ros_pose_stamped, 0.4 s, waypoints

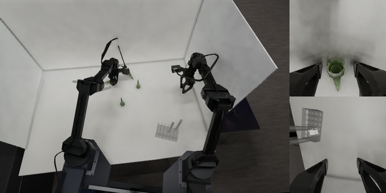R 415 -225 179, -43 20 -88, 90 3 -43, 51. L 539 255 15, -6 20 -98, -96 -28 0, 53. Camera -107 -23 990, 48 3 -87, 9 -100 2
right_pose: {position: {x: 0.4151, y: -0.2250, z: 0.1790}, orientation: {x: -0.690, y: -0.681, z: 0.084, w: 0.230}}
right_gripper: {position: 0.0508}
left_pose: {position: {x: 0.5395, y: 0.2552, z: 0.0148}, orientation: {x: -0.796, y: 0.596, z: 0.083, w: 0.062}}
left_gripper: {position: 0.0531}

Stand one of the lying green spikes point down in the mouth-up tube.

right_pose: {position: {x: 0.4151, y: -0.2251, z: 0.1792}, orientation: {x: -0.690, y: -0.681, z: 0.084, w: 0.230}}
right_gripper: {position: 0.0517}
left_pose: {position: {x: 0.5384, y: 0.2557, z: 0.0026}, orientation: {x: -0.796, y: 0.596, z: 0.087, w: 0.060}}
left_gripper: {position: 0.0537}
